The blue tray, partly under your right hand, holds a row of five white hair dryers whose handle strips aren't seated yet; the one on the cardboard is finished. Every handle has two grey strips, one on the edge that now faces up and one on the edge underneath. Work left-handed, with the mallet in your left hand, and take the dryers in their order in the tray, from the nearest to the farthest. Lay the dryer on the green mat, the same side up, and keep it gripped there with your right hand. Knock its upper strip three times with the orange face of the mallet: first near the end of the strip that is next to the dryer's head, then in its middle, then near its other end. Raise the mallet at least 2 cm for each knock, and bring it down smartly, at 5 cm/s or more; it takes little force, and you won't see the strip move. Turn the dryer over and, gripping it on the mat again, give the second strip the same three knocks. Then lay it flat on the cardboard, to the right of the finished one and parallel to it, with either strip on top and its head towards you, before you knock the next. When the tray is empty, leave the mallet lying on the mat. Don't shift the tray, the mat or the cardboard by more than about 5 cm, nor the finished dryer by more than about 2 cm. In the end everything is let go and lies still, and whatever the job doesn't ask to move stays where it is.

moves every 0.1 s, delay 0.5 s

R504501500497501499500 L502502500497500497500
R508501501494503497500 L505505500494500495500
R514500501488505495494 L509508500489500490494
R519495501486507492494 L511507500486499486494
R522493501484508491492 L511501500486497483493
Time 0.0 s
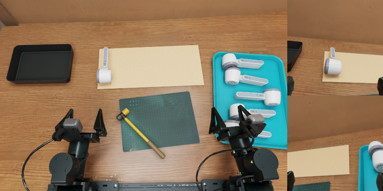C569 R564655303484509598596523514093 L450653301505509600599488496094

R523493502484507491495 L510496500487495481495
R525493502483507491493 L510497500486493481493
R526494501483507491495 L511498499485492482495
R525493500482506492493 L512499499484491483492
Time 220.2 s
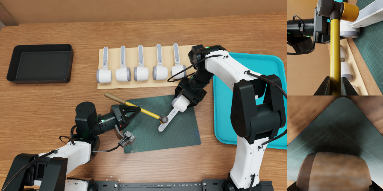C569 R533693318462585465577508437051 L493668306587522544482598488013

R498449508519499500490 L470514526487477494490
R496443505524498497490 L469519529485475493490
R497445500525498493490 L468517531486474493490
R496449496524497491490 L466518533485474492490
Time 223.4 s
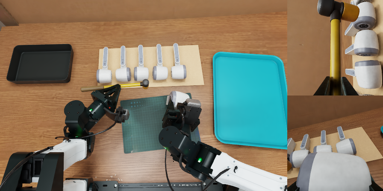C569 R527659311504522597598519491051 L475664326557518580501597477013

R501505498502501494490
R500506498502500495490
R500505498502500496490
R500502498501500496490
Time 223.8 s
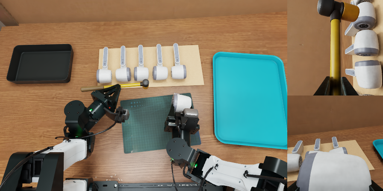C569 R529663310509511599599505490051 L475664326557518580501597477013

R500499498500500497490
R500497499
R500497499
R500497499
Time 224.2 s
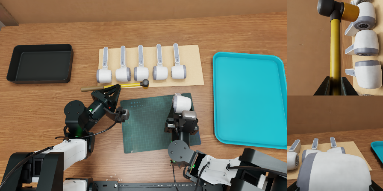C569 R530666310509508599600503490051 L475664326557518580501597477013

R499497499
R500497499
R500497499
R500497500
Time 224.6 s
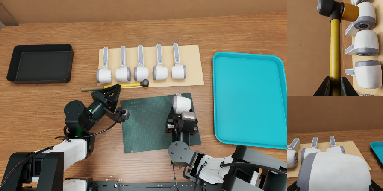C569 R530666310509508599600501491051 L475664326557518580501597477013

R500497500
R500497500
hold
hold
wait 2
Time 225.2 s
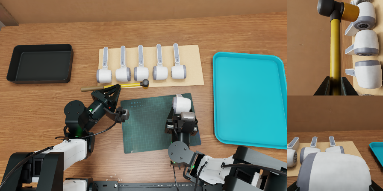C569 R530666310510508599600499490051 L475664326557518580501597477013

R499500500500500500507
hold
hold
hold
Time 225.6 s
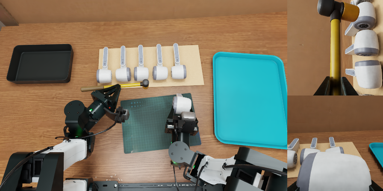C569 R530665310510508599600500490051 L475664326557518580501597477013

hold
R500504501
R499507501
R499511493496500500500 L507501496499502500490
